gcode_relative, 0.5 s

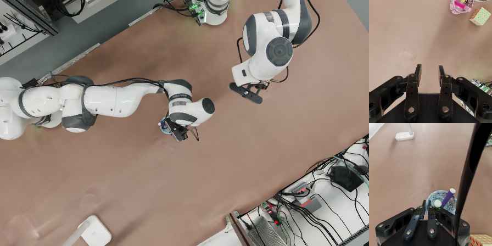R 434 -18 88, 0 -53 -85, -100 -1 0, 8. L 429 338 404, -1 0 -100, -86 -51 1, 32. Camera 476 29 1382, -4 2 -100, 53 85 0

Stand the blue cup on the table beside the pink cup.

T1 G91 G1 X-0.1 Y0.8 Z-0.1 A0.0 B-0.2 C0.1 S32.2
